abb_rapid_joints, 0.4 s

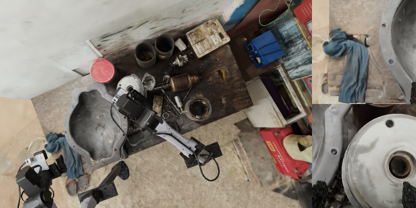R joints 34 116 132 -74 5 -1, 407 -52 286, 48 23 -85, 53 -85 7, 70. L joints 12 76 100 -85 6 10, 271 350 322, 48 0 -88, -1 -100 -1, 94. Camera 292 -147 1404, 5 -1 -100, -35 -94 0
T_ROB_R: MoveAbsJ [33.6,115.9,132.3,-74.4,4.7,-1.0], vmax, fine, tool0;
T_ROB_R: g_MoveTo 70.2;
T_ROB_L: MoveAbsJ [11.6,76.1,99.6,-85.0,5.7,10.2], vmax, fine, tool0;
T_ROB_L: g_MoveTo 94.0;

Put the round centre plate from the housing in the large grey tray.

T_ROB_R: MoveAbsJ [33.2,116.8,131.8,-72.9,4.6,-1.1], vmax, fine, tool0;
T_ROB_R: g_MoveTo 69.8;
